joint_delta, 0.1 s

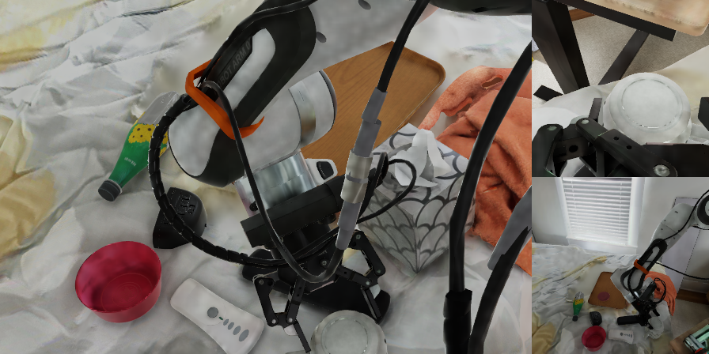R joints 18 51 28 -109 -9 105 24, 227 308 69, -67 -40 -63, -50 87 -2, 88. Camera -122 205 862, 57 23 -79, 13 -97 -18

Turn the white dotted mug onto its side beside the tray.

R497492499475493530497501
